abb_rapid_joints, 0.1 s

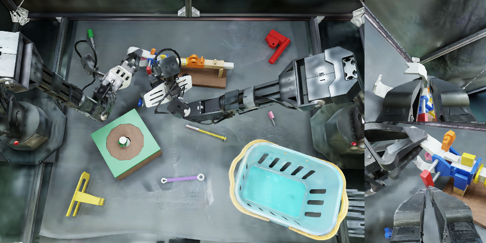R joints -2 35 4 -93 45 136, 163 106 71, 72 55 -42, 52 -83 -20, 0. L joints 6 20 56 -61 -81 -51, 220 144 108, 90 -42 -6, -14 -43 89, 5. Camera -248 -5 862, 32 2 -95, 2 -100 -2
T_ROB_R: MoveAbsJ [-1.6,35.5,4.1,-93.0,45.4,135.7], vmax, fine, tool0;
T_ROB_R: g_MoveTo 0.0;
T_ROB_L: MoveAbsJ [5.7,20.2,56.4,-60.8,-80.8,-51.1], vmax, fine, tool0;
T_ROB_L: g_MoveTo 4.7;

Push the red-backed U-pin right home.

T_ROB_R: MoveAbsJ [-1.2,35.7,3.7,-92.8,45.8,135.5], vmax, fine, tool0;
T_ROB_L: g_MoveTo 0.0;
